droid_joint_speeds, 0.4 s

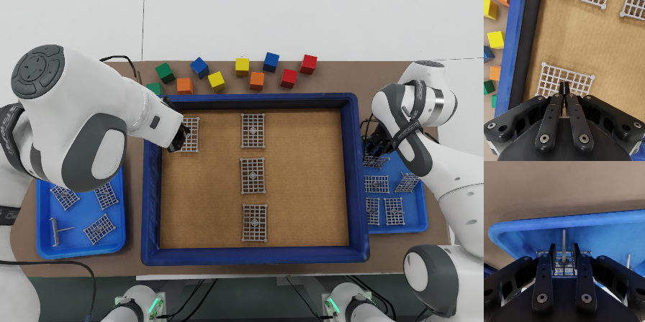R joints -4 41 -5 -78 2 81 -3, 551 -468 23, -59 6 -81, -9 -100 0, 29. L joints -20 9 -4 -89 -12 105 58, 590 146 290, 4 -23 -97, -97 -24 2, 4. Camera 442 4 868, 12 0 -99, -1 -100 0

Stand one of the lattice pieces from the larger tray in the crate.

[0.00, 0.00, 0.00, 0.00, 0.00, 0.00, 0.00, 0.66, 0.01, 0.00, 0.00, -0.04, -0.02, 0.04, 0.03, 1.00]
